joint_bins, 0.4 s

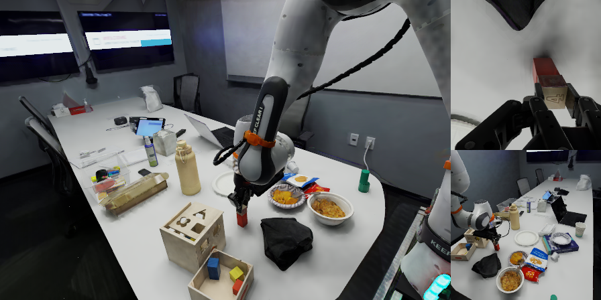R joints 6 30 3 -138 -1 177 4, 509 87 87, 13 4 -99, -8 100 3, 29. Camera 42 499 615, 71 -56 -43, -65 -76 -10

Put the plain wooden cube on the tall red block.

130 128 127 129 128 126 129 140
